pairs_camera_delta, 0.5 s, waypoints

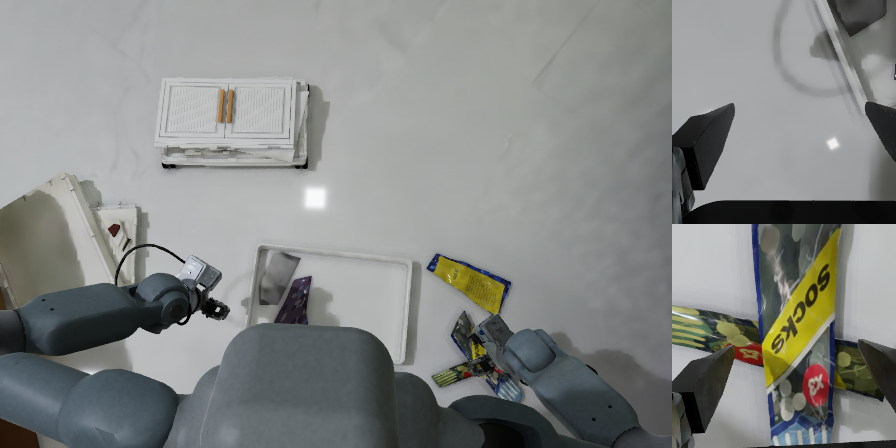R 355 318 1436, -6 23 97, 81 -56 19, 82. L -287 176 1378, 10 13 99, 86 49 -15, 83. Camera 1518, 0 -30 -95

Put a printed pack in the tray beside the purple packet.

R: position x=-2 y=+4 z=+24 rotation rx=+0.2 ry=+0.0 rz=+0.1 grip=-4 | L: position x=+0 y=+0 z=+0 rotation rx=+0.1 ry=+0.0 rz=+0.0 grip=+1
